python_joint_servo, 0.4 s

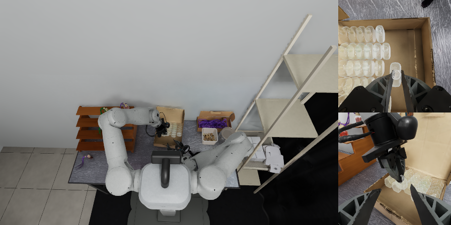R joints -10 -47 -52 -137 58 -23 -73, 323 -12 166, 81 47 -36, 50 -87 -1, 51. L joints -19 -72 56 -88 -74 8 -30, 425 26 96, -1 -37 -93, -99 12 -3, 15. Camera -170 -35 1308, 54 3 -84, 3 -100 -2
right.servo_j([-0.174, -0.823, -0.909, -2.393, 1.021, -0.406, -1.268])
right.gripper.move(0.051)
left.servo_j([-0.329, -1.262, 0.985, -1.529, -1.284, 0.146, -0.532])
left.gripper.move(0.015)

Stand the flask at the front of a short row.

right.gripper.move(0.052)
left.servo_j([-0.272, -1.297, 0.984, -1.471, -1.284, 0.132, -0.521])
left.gripper.move(0.000)
